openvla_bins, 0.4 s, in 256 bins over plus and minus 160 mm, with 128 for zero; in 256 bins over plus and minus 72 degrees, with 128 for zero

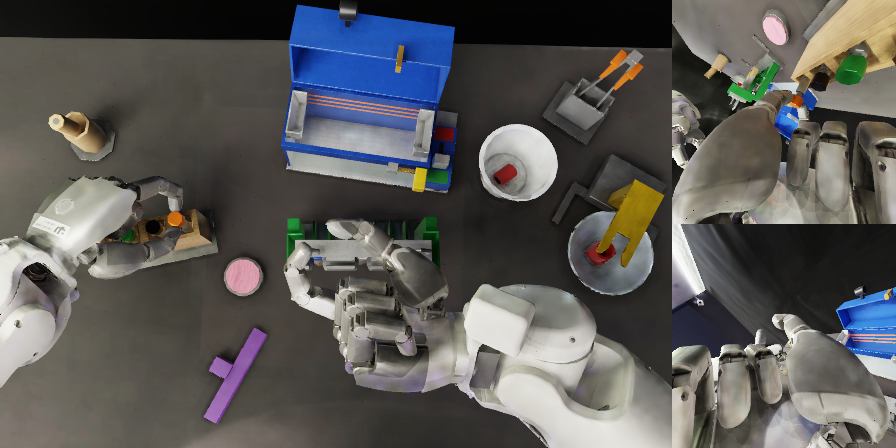R -13 14 546, -57 -76 -30, 78 -62 8, 21, tips -51 -72 198, -47 -99 197, -29 -70 100, -9 -76 95, 9 -85 85. L -191 -6 761, 57 5 82, -6 -99 10, 16, tips -43 84 191, -41 107 191, -23 78 97, -4 79 90, 17 85 83. Camera 866, -1 -16 -99

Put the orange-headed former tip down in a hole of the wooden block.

128 128 128 128 128 128 64 128 128 128 128 128 128 128 128 128 128 128 128 128 128 128 128 129 134 128 128 128 0 128 128 128 128 128 128 128 128 128 128 128 128 128 128 128
